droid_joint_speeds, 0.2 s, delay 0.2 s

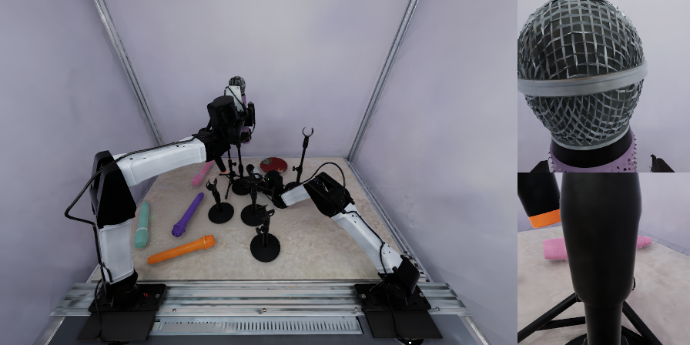R joints 39 157 102 52 -21 -2, 487 86 56, 48 87 -4, 87 -48 1, 14. L joints -46 112 105 16 -40 5, 476 64 434, 99 -11 13, -11 -99 2, 60. Camera -167 3 662, 76 0 -65, 0 -100 0

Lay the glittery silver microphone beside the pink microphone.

[0.00, 0.00, 0.00, 0.00, 0.00, 0.00, 1.00, 0.00, -0.01, -0.10, 0.11, 0.00, 0.00, 0.35]
